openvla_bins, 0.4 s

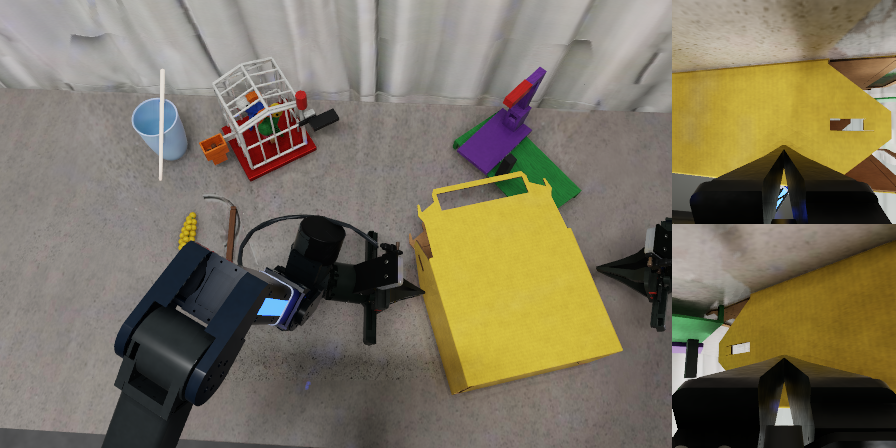R 414 70 809, -77 -1 63, -34 85 -40, 0. L 123 105 806, 95 16 28, 4 -92 38, 0. Camera 873, -2 -39 -92

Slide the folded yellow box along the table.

120 118 135 134 126 115 2 128 128 128 128 128 128 0
